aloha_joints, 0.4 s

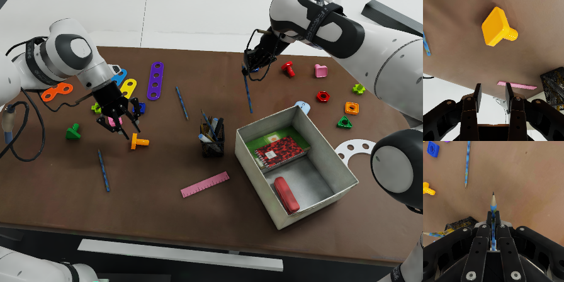R joints 2 28 18 -82 25 114 -19, 649 -79 186, -6 52 -85, 47 -74 -48, 6. L joints -14 7 7 -118 -28 94 -39, 433 265 117, -46 -44 -77, 71 -71 -2, 38. Camera -8 -38 847, 51 6 -86, 9 -100 -2
[-0.243, 0.117, 0.130, -2.053, -0.494, 1.638, -0.682, 0.43, 0.044, 0.483, 0.308, -1.437, 0.432, 1.988, -0.333, 0.07]

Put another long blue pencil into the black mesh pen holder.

[-0.245, -0.008, 0.130, -2.198, -0.247, 1.783, -0.480, 0.43, -0.063, 0.359, 0.424, -1.594, 0.662, 2.025, -0.750, 0.00]
